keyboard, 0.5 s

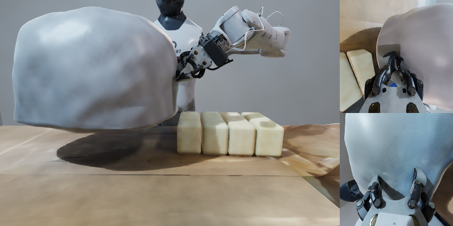R -409 -4 773, 72 -1 -69, -10 99 -13, 82. L 20 19 603, -74 62 -27, -64 -76 2, 0. Camera 269, 0 20 98, 100 0 0

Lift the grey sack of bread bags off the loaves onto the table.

R> a55 f15 w16 e8 x2 L> a69 f14 s12 e4
